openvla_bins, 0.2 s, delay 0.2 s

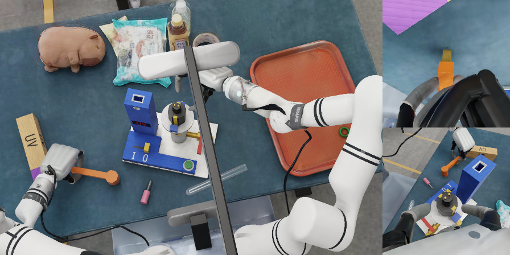R -14 -74 1222, -60 59 55, -55 -80 26, 48, tips 0 89 132, -12 131 153, -14 79 83, -30 81 74, -49 81 77. L -329 126 1400, 46 37 81, 19 -93 31, 17, tips 3 94 119, 26 112 142, 27 71 84, 38 79 72, 51 86 60. Camera 1417, 0 -32 -95

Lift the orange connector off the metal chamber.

128 128 128 128 128 128 113 128 128 128 128 128 128 128 128 128 128 128 128 128 128 128 128 128 130 128 128 128 0 128 128 128 128 128 128 128 128 128 128 128 128 128 128 128
